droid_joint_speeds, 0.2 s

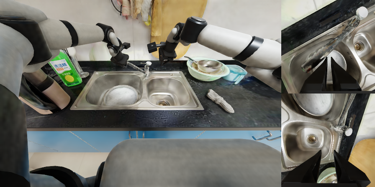R joints -65 41 -47 -114 -13 47 -78, 568 -63 176, 32 18 -93, 93 12 34, 35. L joints -86 35 -76 -67 85 49 -9, 624 168 119, 44 -23 -87, -48 -88 -2, 9. Torso joints 482. Base. Camera 65 58 426, 70 1 -72, 0 -100 -1

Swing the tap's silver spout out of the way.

[-0.12, -0.31, -0.10, 0.29, -0.15, 0.08, -0.07, 0.61, -0.05, 0.27, -0.23, -0.24, -0.24, 0.01, -0.25, 0.77, 0.000, 0.000, 0.000, 0.00]
